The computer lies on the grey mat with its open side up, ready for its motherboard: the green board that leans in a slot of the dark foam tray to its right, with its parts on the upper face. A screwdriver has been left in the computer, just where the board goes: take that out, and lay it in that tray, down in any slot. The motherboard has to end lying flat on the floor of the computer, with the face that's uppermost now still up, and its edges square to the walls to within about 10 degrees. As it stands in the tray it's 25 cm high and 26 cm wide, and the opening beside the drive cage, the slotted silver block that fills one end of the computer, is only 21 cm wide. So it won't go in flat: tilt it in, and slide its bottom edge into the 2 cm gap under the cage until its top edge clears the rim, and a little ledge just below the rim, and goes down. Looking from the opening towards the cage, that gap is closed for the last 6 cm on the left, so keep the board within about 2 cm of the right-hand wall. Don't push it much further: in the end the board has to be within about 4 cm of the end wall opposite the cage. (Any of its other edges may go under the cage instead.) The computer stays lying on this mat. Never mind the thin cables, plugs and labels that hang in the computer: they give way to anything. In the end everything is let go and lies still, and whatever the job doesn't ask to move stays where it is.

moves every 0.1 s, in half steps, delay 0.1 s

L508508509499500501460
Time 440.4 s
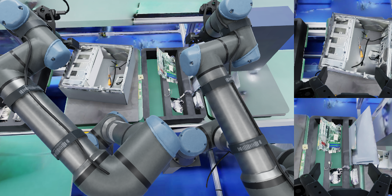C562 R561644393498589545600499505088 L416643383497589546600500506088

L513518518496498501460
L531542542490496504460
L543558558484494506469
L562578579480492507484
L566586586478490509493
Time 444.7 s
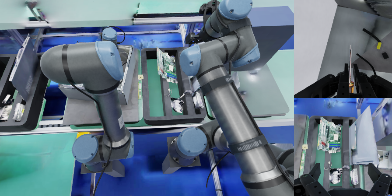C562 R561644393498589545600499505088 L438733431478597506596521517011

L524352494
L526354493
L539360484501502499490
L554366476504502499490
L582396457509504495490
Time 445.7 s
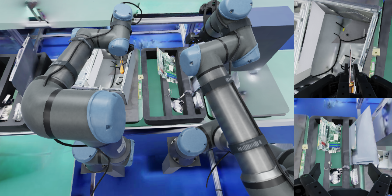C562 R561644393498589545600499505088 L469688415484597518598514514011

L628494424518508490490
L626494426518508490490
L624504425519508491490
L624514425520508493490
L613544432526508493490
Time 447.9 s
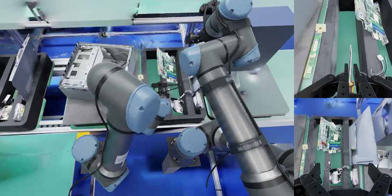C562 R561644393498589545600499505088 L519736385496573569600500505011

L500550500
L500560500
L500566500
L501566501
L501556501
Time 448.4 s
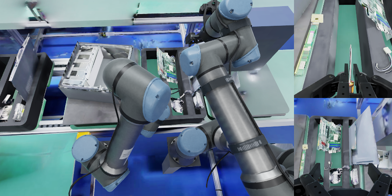C562 R561644393498589545600499505088 L519749385496573569600500505011

L501548501
L500528500
L500518500
L500506500500500500514
L500502500500500500510
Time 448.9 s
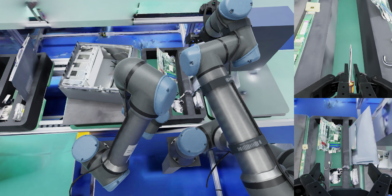C562 R561644393498589545600499505088 L519756385496573569600500505011

L501500501500500500510
hold
hold
hold
hold
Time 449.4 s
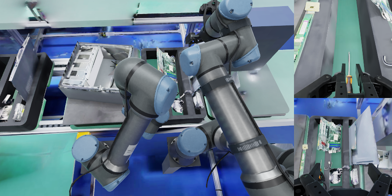C562 R561644393498589545600499505088 L519756385496573569600500505021

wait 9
L499486499
L497472500
L495432497497500500500
L495406497
L492372497496500498500
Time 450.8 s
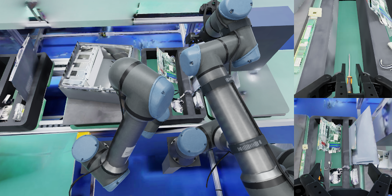C562 R561644393498589545600499505088 L518746385496574568600500505021

L492362497496500498500
L490350495494500500500
L490350495
R494508508499500499475 L486350496496500498500
R488516516496500498475 L483352496
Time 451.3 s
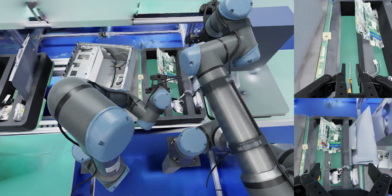C562 R561644393498589545600499505087 L516713383496576565600500505021

R471538536492500497475 L469354495496500498500
R459554550488502495490 L456358496496502498500
R442572570485502492500 L432366496496504496500
R436582578482502492500 L419376497498508494500
R428586585482502492500 L400394498499510496500
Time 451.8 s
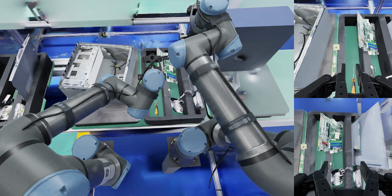C562 R553655403502593538600496505063 L507685382499578562600499503021

R428586585479502492500 L388406500500512494500
R428586585481502490500 L372426501500512494500
R430586586479502492500 L364438497501514492500
R431586585482502492500 L360454499501514492500
R431586585481502493500 L357462498502514493500
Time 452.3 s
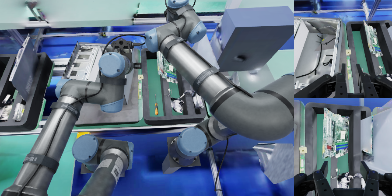C562 R535677425510597521599489504063 L476665382511578562599493492021

R434594580482502492500 L357468501502514493500
R439600578481502493500 L354466501502514493500
R451614568482502495500 L354462501503514492500
R461618561483502496500 L356464500503514492500
R476614542486500496500 L370466501503514495500
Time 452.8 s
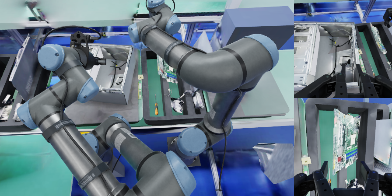C562 R522701441515599507599485505063 L443657382522576561597487481021

R484604536489500499500 L381472501502512493500
R492574521492500499500 L418480501502508496500
R495550515 L442486501500506497500
R498520507 L476494500
R498510504 L487498501
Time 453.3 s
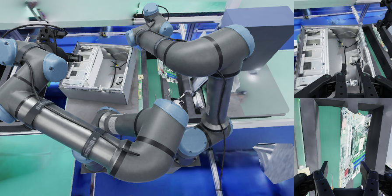C562 R520716446516599501599484506063 L426653382529575559595484474021

hold
hold
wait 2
R501506501501500492500
R503510500501500483500
R501522499501500465500
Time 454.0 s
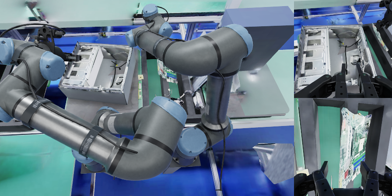C562 R520718447521598501598479505063 L425653382529575559595484474021

R501530499503500452500
R504536502503500444500
R508536501503498446500
R515538502502500460500
R523538501502500472500
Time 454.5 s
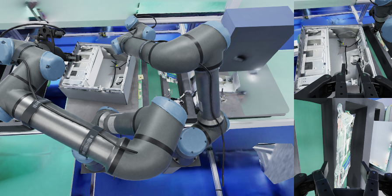C562 R522725447553584503584446505063 L425653382529575559595484474021

R525534502501500483500
R523530499499498487500
R516520500500500494460
R510512499500500497460
R504504499500500500460
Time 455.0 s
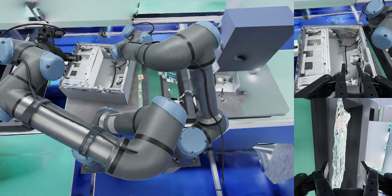C562 R526731447563578504577437505055 L425653382529575559595484474021

R503502497499500499460
R501502499500500500469
R501500499500500500479
R500500500500500500487
R501500499499500499486
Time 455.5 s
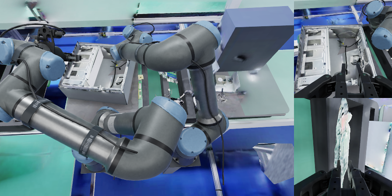C562 R526732447563578504577437505014 L425653382529575559595484474021

R501500499500500500486
hold
hold
hold
hold
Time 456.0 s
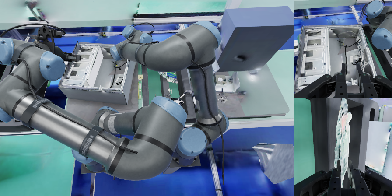C562 R526732447563578504577437505014 L425653382529575559595484474021

R500488500
R499478499
R494450500
R487430501
R482400500
R479384500
R477370499
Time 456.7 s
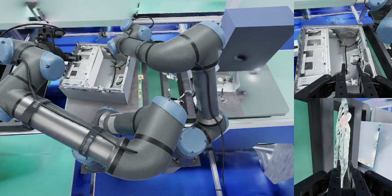C562 R524715447563577504577437505014 L425653382529575559595484474021

R476368500
R476366497500494500490
R475368496500488500490
R474368488500466500490
R471368483500450500490
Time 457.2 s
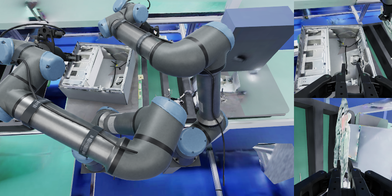C562 R519689446563577507577437509014 L425653382529575559595484474021

R469370477500432500490
R468374475500426500490
R468388473500422500490
R465398472500422500490
R461420471500422500490
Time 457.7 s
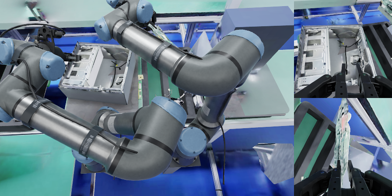C562 R511659440548578541558437552014 L425653382529575559595484474021

R458430471500420500490
R457450469500420500490
R455462468500422500490
R451480466500422500490
R448488466499422501490
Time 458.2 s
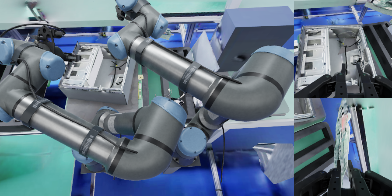C562 R501649434514578561516437576014 L425653382529575559595484474021

R448494466499422501490
R450496467499422501490
R450498464500422500490
R448498466500422500490
R450498464500422500490
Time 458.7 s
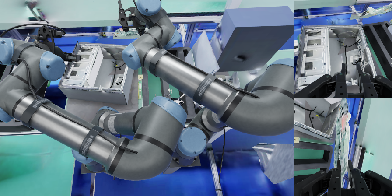C562 R489648426475578557468438572014 L425653382529575559595484474021

R451498466499420501490
R451508469499420501490
R451512471500420503490
R455518479501424501490
R457522482501428501490
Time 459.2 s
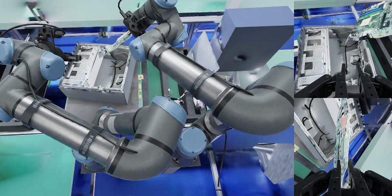C562 R478651419446578531432438540014 L425653382529575559595484474021

R465524488500438500490
R472522490500448500490
R482514495500466500490
R488510495501478501490
R493502498500490503490
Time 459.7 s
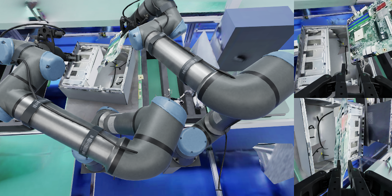C562 R472656417439578509423438512014 L425653382529575559595484474021

hold
R497496500
R499496499
R500496500
hold
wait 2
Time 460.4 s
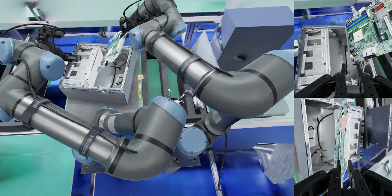C562 R472656416438578508423437511014 L425653382529575559595484474021

hold
R497508500
R494518500
R489546502
R484568503500500503490
R477594504500500506490
R474604504501500507490
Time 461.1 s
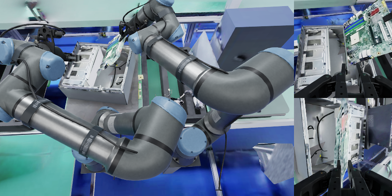C562 R469666417436576508424435510014 L425653382529575559595484474021

R471612504500500506490
R474608504500500506490
R476592503
R480578502501500504490
R480560502
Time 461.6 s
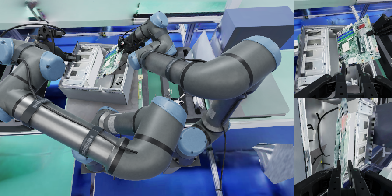C562 R464686418433574509427432510014 L425653382529575559595484474021

R483558502
R481552503499500501490
R483554502
R481550503500500503490
R483548502
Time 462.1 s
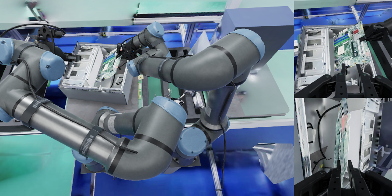C562 R459698419431572509429431510014 L425653382529575559595484474021

R484538503500500503490
R486528499
R486520499500500503490
R483518499500500503490
R484516500
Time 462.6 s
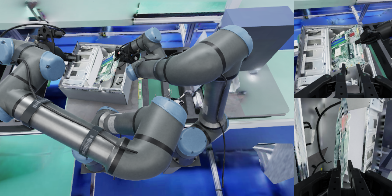C562 R456704420430571509430429509014 L425653382529575559595484474021

R486514499500500503490
R493508501500500503514
R497504500500500503506
R503504497499500493508
R509504498497500484500
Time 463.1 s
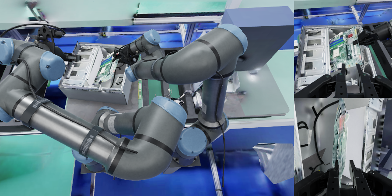C562 R454705420429570509431428510021 L425653382529575559595484474021

R510504496496500474500
R509500498496500471500
R509502498496500466509
R510504499497500463509
R509508498494498460518
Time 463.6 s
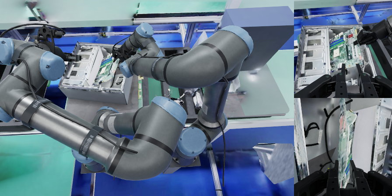C562 R456706420445583507418445512026 L425653382529575559595484474021

R507510499495498459509
R507514499495500459517
R507518499495500459509
R506524498494500460516
R506528498494500463508
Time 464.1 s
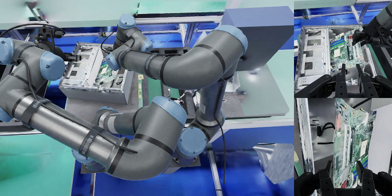C562 R458708420477597503403477513049 L425653382529575559595484474021

R509534498495500467513
R509538498496500469506
R509540498496500469509
R509540498495500467500
R507536499495500470508
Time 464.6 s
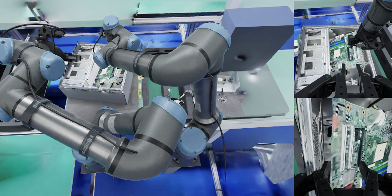C562 R460715419500600500401500513064 L425653382529575559595484474021

R506532498497498473505
R503524497498500480507
R503518497499500487500
R501510499
R501506499
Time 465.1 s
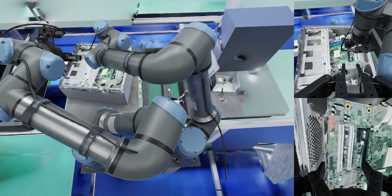C562 R461720419516599498402516513073 L425653382529575559595484474021

R501506499
R501506499
R501504499
hold
hold
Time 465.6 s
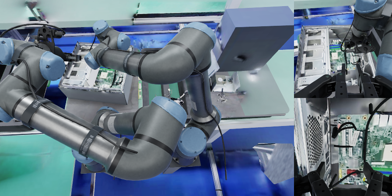C562 R461721419517599498402517513073 L425653382529575559595484474021

hold
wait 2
R499486501
R497470500
R494444502
R491426502
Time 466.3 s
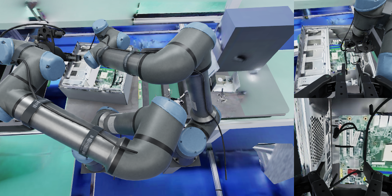C562 R461718419518598498402518513073 L425653382529575559595484474021

R487404503
R486390502
R487406503
R491432502
R496468501
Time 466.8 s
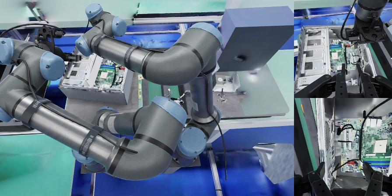C562 R459698419518598498402518513073 L425653382529575559595484474021

R497482500
R499496501
R499496501
hold
hold
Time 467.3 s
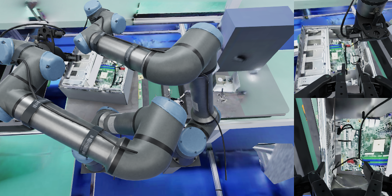C562 R458696419517598498402517513073 L425653382529575559595484474021

hold
hold
hold
hold
hold
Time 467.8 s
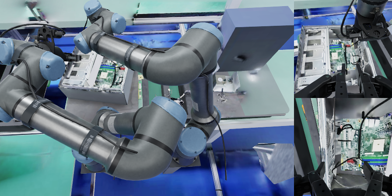C562 R458696419517599498402517513073 L425653382529575559595484474021

hold
hold
hold
hold
hold
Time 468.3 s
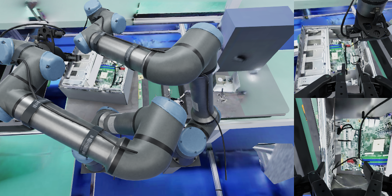C562 R458696419517599498402517513073 L425653382529575559595484474021

done
